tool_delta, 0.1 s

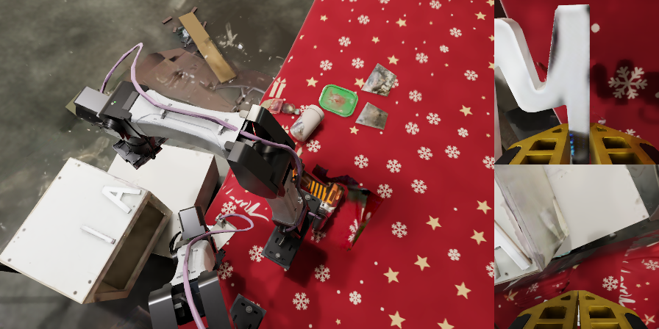R -240 670 283, -17 98 7, 67 6 74, 0. L -109 878 72, -2 100 6, 80 6 -60, 12. Camera 1180, 0 93 36, 100 0 0

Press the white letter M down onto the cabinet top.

R523477506500502508500 L483490440496496463488
